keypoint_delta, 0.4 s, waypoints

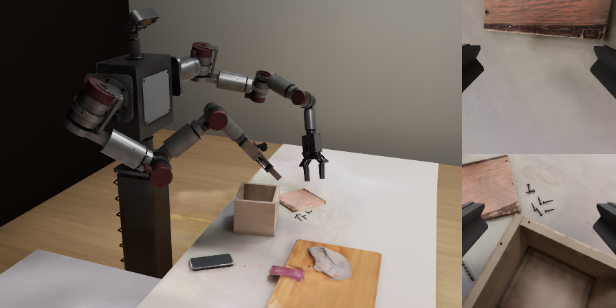R 165 716 1750, 65 74 19, 25 2 -97, 81. L 358 853 2006, 5 88 -47, -53 42 73, 82. Camera 912, 0 34 94, 100 0 0

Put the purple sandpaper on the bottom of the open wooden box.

R521529416507508484479510469 L500500500498502503502498496
